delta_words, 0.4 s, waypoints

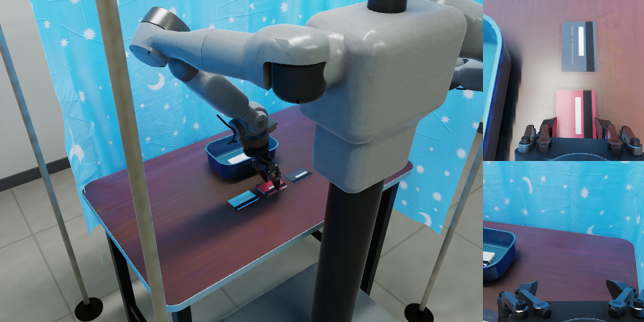R 379 644 1286, -63 58 51, 63 0 78, 89. L 97 848 1094, 27 94 21, 62 0 -78, 53. Camera 865, 0 57 82, 100 0 0

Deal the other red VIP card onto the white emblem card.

L right 0 tipaway 0 open 23
